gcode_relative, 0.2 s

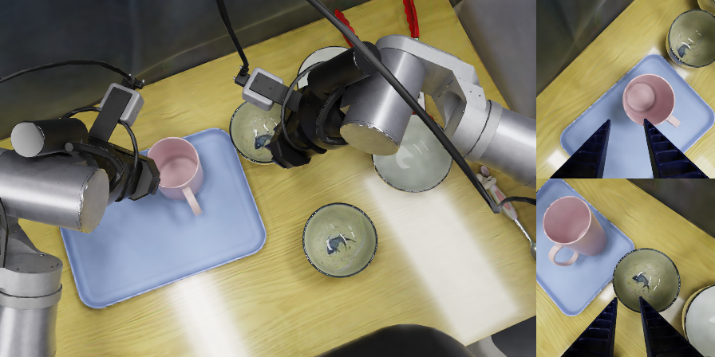R 438 -126 118, 31 40 -86, 68 -73 -10, 29. L 470 71 142, 30 -32 -90, -70 -72 2, 43. Camera 167 -5 1014, 23 -10 -97, -38 -93 0

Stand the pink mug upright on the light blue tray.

T1 G91 G1 X-10.3 Y-27.6 Z-1.2 A0.4 B1.0 C-3.9 S34.4
T2 G91 G1 X0.1 Y-0.1 Z-0.4 A0.3 B0.4 C0.0 S41.7
